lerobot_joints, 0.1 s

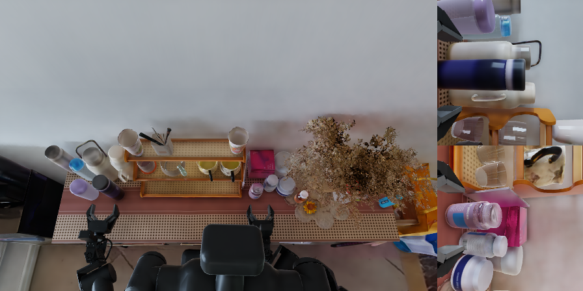R joints 27 -43 44 -125 -18 -5 -52, 298 -138 91, 96 4 -26, 4 -100 0, 75. L joints 48 22 31 -95 41 -25 -27, 271 542 127, 100 4 -4, 4 -100 0, 90. Camera 63 24 1302, 40 3 -92, 5 -100 -1
{"right_j1.pos": 26.8, "right_j2.pos": -42.8, "right_j3.pos": 44.1, "right_j4.pos": -125.4, "right_j5.pos": -18.4, "right_j6.pos": -5.2, "right_j7.pos": -51.8, "right_grip.pos": 71, "left_j1.pos": 47.6, "left_j2.pos": 21.7, "left_j3.pos": 31.5, "left_j4.pos": -95.4, "left_j5.pos": 41.1, "left_j6.pos": -25.5, "left_j7.pos": -27.2, "left_grip.pos": 84}

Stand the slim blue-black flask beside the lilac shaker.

{"right_j1.pos": 26.8, "right_j2.pos": -42.8, "right_j3.pos": 44.1, "right_j4.pos": -125.4, "right_j5.pos": -18.4, "right_j6.pos": -5.2, "right_j7.pos": -51.8, "right_grip.pos": 71, "left_j1.pos": 51.0, "left_j2.pos": 22.6, "left_j3.pos": 31.9, "left_j4.pos": -97.9, "left_j5.pos": 41.8, "left_j6.pos": -24.2, "left_j7.pos": -26.0, "left_grip.pos": 85}
